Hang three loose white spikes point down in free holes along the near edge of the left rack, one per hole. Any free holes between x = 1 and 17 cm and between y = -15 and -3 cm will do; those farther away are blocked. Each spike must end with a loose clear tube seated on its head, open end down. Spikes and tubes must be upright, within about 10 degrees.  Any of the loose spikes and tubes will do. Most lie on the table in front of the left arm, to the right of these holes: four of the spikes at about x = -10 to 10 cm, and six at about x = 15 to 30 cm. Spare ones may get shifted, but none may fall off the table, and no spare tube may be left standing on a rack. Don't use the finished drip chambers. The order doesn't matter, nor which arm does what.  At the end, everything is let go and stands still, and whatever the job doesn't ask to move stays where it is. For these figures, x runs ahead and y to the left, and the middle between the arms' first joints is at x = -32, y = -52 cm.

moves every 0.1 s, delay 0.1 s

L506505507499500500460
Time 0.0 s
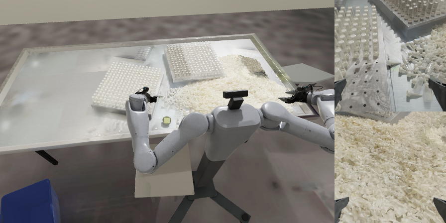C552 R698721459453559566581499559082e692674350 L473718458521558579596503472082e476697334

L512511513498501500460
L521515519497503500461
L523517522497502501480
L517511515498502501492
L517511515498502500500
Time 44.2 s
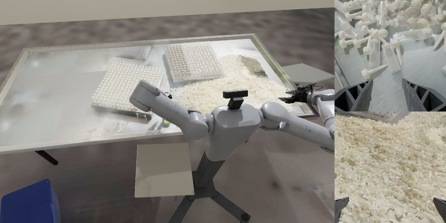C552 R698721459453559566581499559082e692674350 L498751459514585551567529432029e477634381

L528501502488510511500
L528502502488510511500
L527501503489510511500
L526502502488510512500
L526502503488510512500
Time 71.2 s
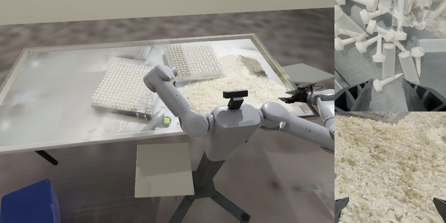C552 R698721459453559566581499559082e692674350 L499756475493600499571504429029e489644417

L501503502496501503500
L501503501497502502500e520496512
L501504501496502502500e523496514
L499504501495502504500
L501505501495502503500
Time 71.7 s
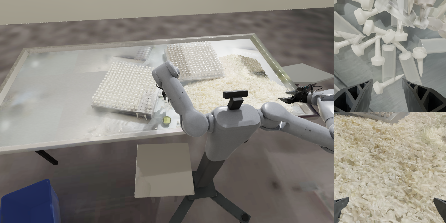C552 R698721459453559566581499559082e692674350 L499758476487599489568501427029e499644425

L501504500497501502500
Le510498505
Le508497503
L499499501
L501499502
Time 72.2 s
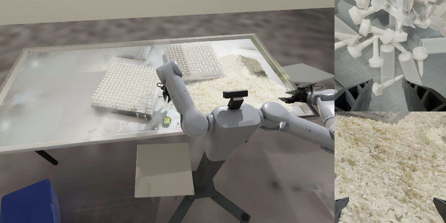C552 R698721459453559566581499559082e692674350 L500760476485598486568500426029e503644429

L501499502
L501499501
hold
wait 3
L500507498500499500493
L500514497500498500493
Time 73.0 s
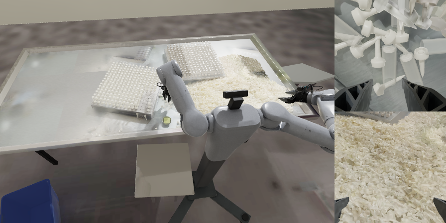C552 R698721459453559566581499559082e692674350 L499760476484598486568501426028e504645429

L499516496
L499510497
L499508499e507502505
L499508500e508502505
L496507499
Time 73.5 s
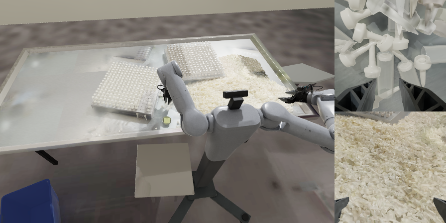C552 R698721459453559566581499559082e692674350 L500765475486598486569500427023e504647430

L497506499
L498505500
L498505500
L498506500
L499506499e506502504
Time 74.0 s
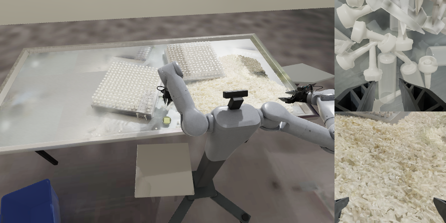C552 R698721459453559566581499559082e692674350 L499768475485598486569500427023e505648432

L499504500e506501503
L497501500
L498501500
hold
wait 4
L499500500500499500486
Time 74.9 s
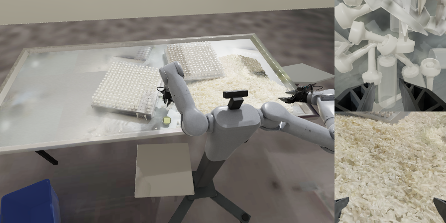C552 R698721459453559566581499559082e692674350 L499769475485598486569500427023e506649432

L499500500500499500486
L500500500500500500492
L500500500500500500492
L500500500500500500492
hold
L501492500
L501484501
L501482501504498497490
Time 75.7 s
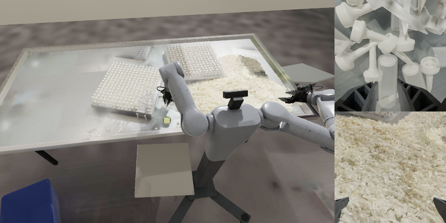C552 R698721459453559566581499559082e692674350 L499767475485598486569500428018e506647431

L502485501508497495490
L502485496512496493490
L504484493515495491490
L504483487516495490490
L502483483516495490490
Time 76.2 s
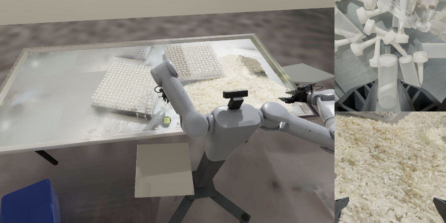C552 R698721459453559566581499559082e692674350 L499761475493600502573506432018e497639421

L501484479516494490490
L500486479516494490490
L498488478516495490490
L496488479516495490490
L494489480516494490490
